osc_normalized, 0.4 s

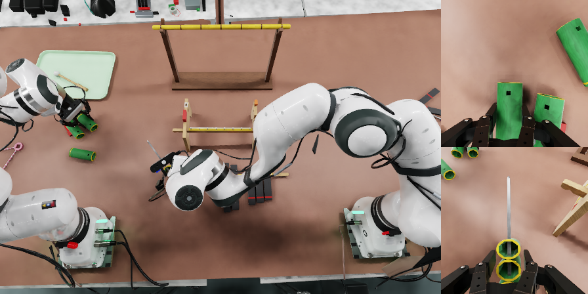R 177 212 82, 43 30 -85, 58 -82 0, 49. L 437 600 19, -10 -18 -98, -78 63 -4, 40. Camera -90 16 1039, 36 1 -93, -3 -100 -2

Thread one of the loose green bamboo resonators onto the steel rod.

[0.000, -0.003, -0.002, -0.001, 0.001, 0.007, -0.09, 0.000, 0.000, 0.000, 0.000, 0.000, 0.000, 1.00]
